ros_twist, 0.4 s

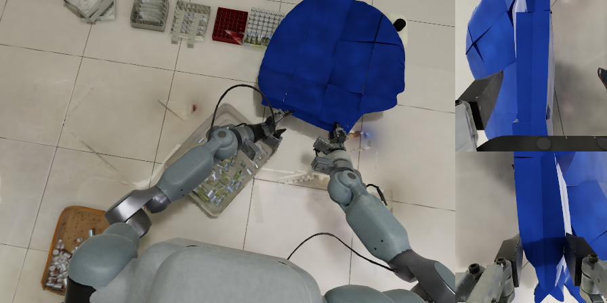R 547 -302 164, 84 2 -55, 55 -13 83, 35. L 531 -137 184, 54 -72 -43, -53 11 -84, 87. Camera 137 16 1331, 21 4 -98, 18 -98 0

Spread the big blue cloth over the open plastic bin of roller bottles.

right_twist: {linear: {x: -0.001, y: 0.001, z: 0.001}, angular: {x: 0.00, y: 0.00, z: 0.00}}
right_gripper: {position: 0.001}
left_twist: {linear: {x: 0.003, y: -0.005, z: -0.002}, angular: {x: 0.00, y: 0.00, z: 0.00}}
left_gripper: {position: 0.087}
